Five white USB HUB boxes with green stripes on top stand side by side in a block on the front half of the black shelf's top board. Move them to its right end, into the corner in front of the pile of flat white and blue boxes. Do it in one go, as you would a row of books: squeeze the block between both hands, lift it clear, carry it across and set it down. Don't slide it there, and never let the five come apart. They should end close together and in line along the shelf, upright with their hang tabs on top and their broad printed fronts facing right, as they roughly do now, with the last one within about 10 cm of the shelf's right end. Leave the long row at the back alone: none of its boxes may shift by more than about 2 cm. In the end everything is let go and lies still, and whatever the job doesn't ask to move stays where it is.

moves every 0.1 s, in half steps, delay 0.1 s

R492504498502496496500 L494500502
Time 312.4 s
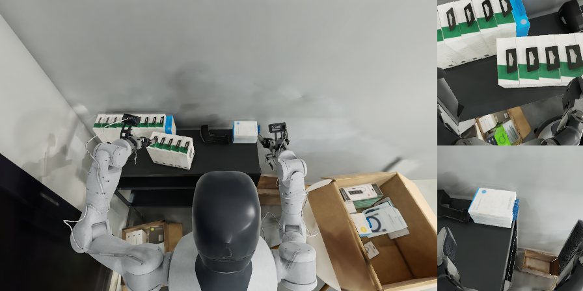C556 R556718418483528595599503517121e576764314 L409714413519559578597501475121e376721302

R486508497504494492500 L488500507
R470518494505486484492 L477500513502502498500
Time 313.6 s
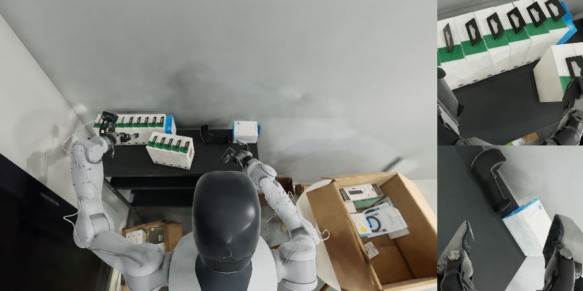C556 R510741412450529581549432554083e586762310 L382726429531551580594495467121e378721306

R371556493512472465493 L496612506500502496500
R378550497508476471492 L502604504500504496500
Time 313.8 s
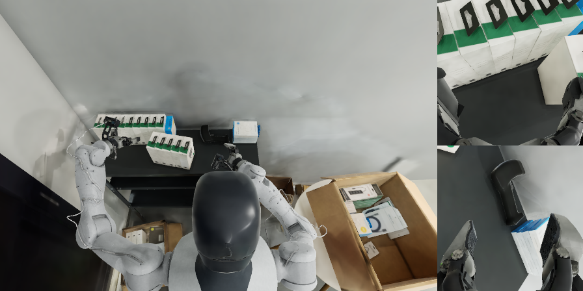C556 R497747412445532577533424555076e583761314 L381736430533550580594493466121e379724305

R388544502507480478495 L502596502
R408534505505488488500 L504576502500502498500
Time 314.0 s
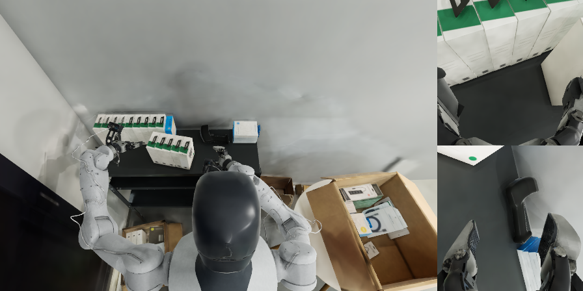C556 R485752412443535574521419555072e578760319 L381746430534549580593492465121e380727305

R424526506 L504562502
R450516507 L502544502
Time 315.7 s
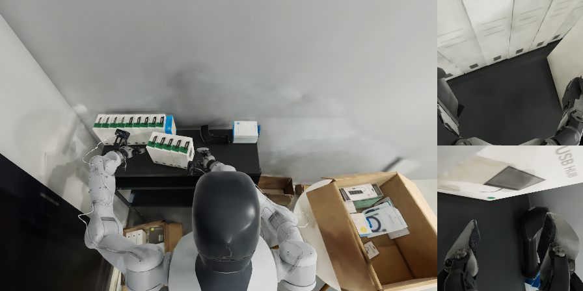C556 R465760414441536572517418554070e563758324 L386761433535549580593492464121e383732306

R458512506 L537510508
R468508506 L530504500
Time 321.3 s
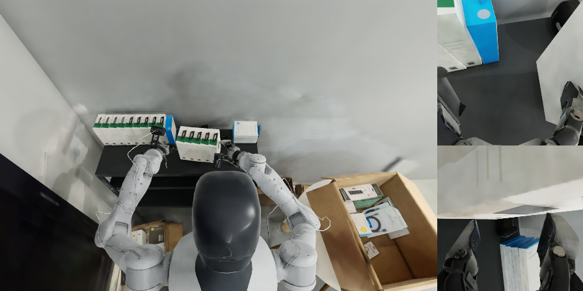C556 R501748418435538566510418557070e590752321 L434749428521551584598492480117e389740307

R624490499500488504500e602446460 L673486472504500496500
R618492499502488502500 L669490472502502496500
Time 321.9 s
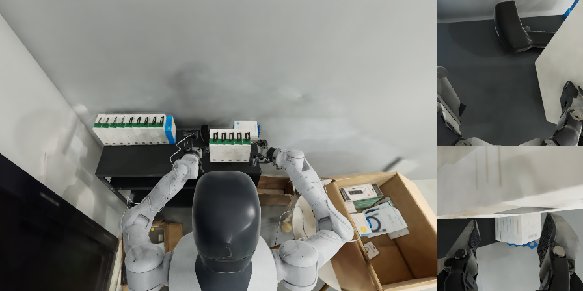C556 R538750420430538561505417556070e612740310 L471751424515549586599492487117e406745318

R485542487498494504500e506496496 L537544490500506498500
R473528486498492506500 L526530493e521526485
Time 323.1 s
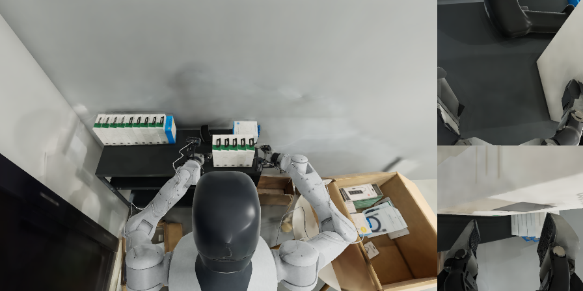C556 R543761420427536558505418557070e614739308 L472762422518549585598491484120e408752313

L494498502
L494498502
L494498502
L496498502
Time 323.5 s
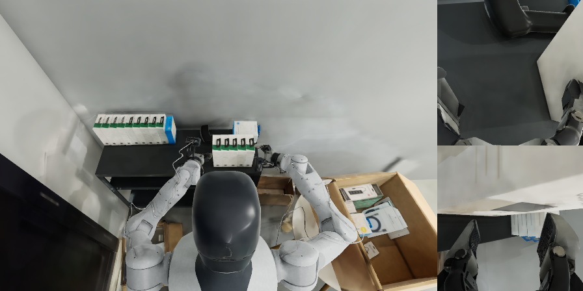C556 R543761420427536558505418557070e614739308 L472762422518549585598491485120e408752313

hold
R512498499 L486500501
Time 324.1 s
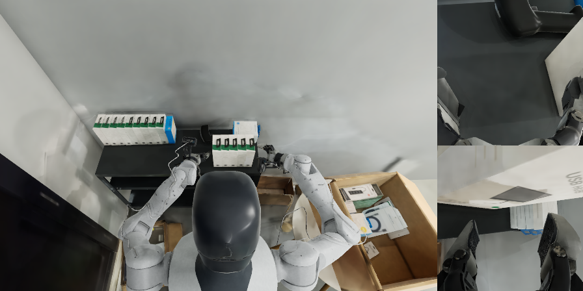C556 R547759418427536558505418557075e617736305 L466760421517549585598491485120e404751311

R522440437498500498523 L480438435
R514440437500500500528 L490438438
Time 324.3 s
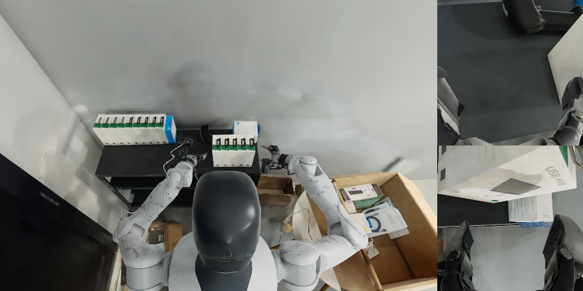C556 R551754413427536558505418557091e621733301 L463755416517549585599491485120e400749309

R513452443502500498517 L489446447
R510470459500500498515 L494464462
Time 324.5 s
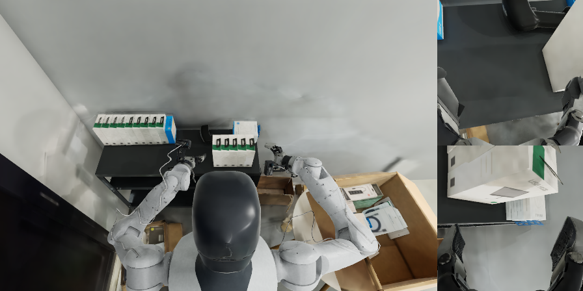C556 R552747407427536559505418557108e625728296 L462749410517549585598491485120e396747307

R507480474500498498507 L497476476e500506492
R503492488 L497490488e506510494
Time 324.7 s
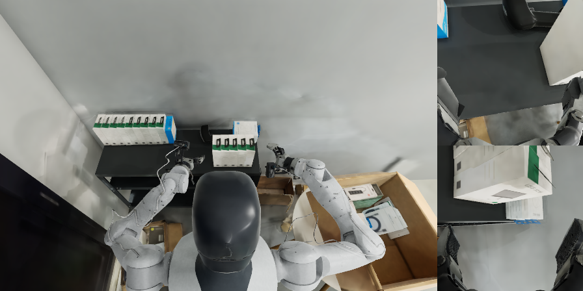C556 R553744403428537558505418557117e627724292 L461745406517549586599492485120e395747306

R500498496 L502496494
hold
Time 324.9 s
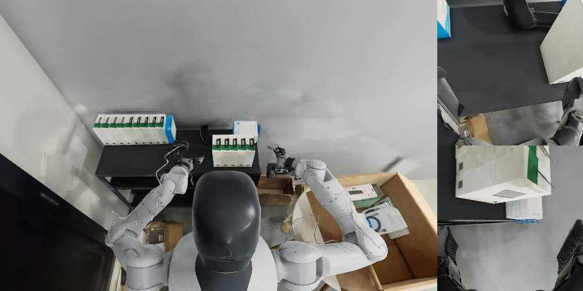C556 R553744403428537558504418557119e627723292 L461744405517549586599491485120e395747306

hold
hold
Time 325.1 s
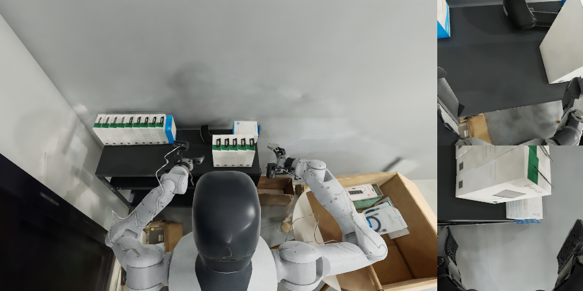C556 R553744403428537558504418557119e627723292 L461744405517549586598491485120e395748306

hold
hold
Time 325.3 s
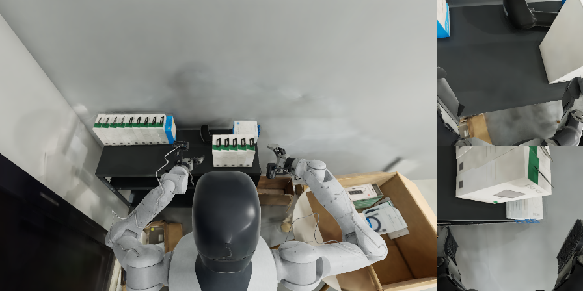C556 R553744402428537558504418557119e627723292 L461744405517549586598491485120e395748305

hold
hold
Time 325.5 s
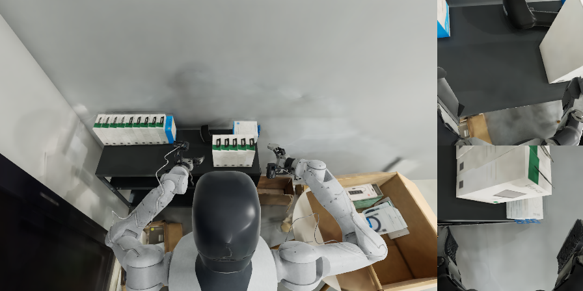C556 R553744402427537558504418557119e627723292 L461744405517549586598491485120e395748305

hold
hold
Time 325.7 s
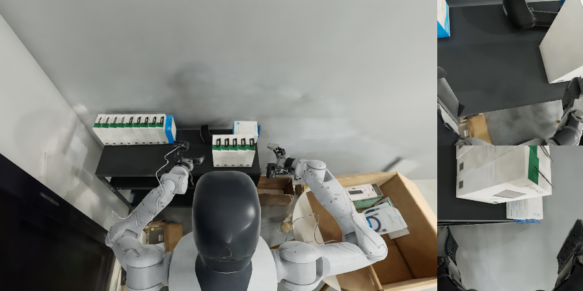C556 R553744402427537558504418557119e627723292 L461744405517549586598491485120e395748305

hold
hold
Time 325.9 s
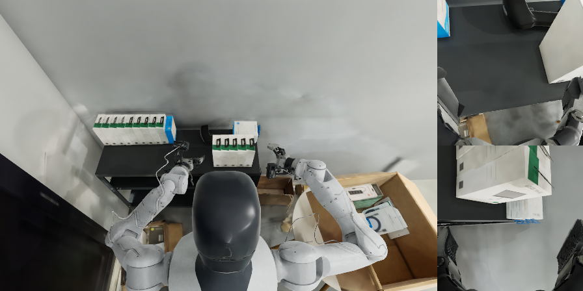C556 R553744402427537558504418557119e627723292 L461744405517549586598491485120e395748305

hold
hold
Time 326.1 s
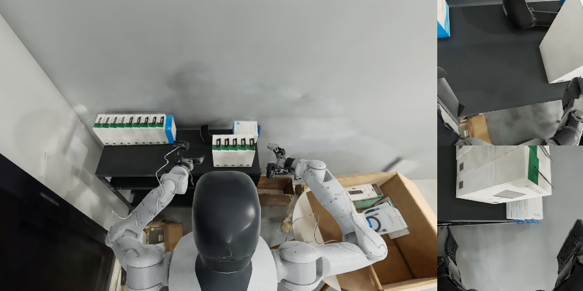C556 R553744402427537558504418557119e627723292 L461744405517549586598491485120e395748305

done
